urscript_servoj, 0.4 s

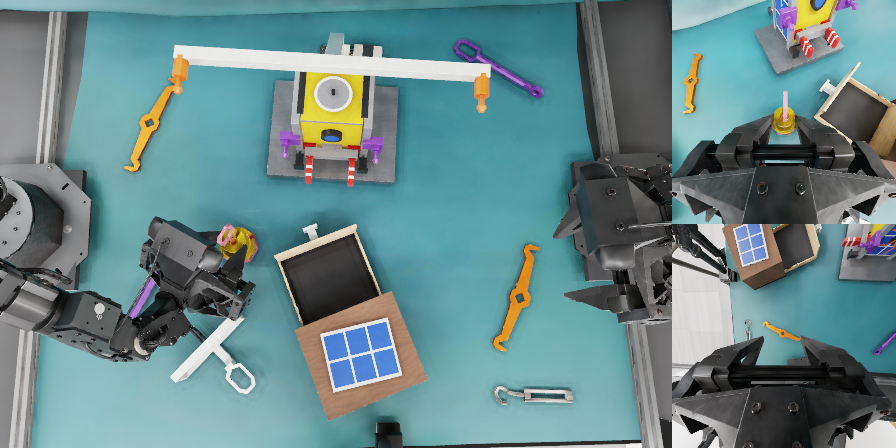R joints 26 -44 45 -4 64 29, -86 -265 214, -13 41 -90, 99 1 -14, 63. L joints -35 9 43 58 61 -135, -34 147 59, 64 -38 -67, -50 -86 1, 33. Camera -150 0 778, 20 -1 -98, -2 -100 0
servoj([0.4513, -0.7766, 0.7839, -0.0682, 1.1204, 0.5091]) # right
rq_move(0) # right
servoj([-0.6113, 0.1507, 0.7442, 1.0189, 1.0577, -2.3599]) # left
rq_move(119) # left

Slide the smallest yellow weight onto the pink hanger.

servoj([-0.6127, 0.1835, 0.7443, 1.0241, 1.0500, -2.3862]) # left
rq_move(166) # left
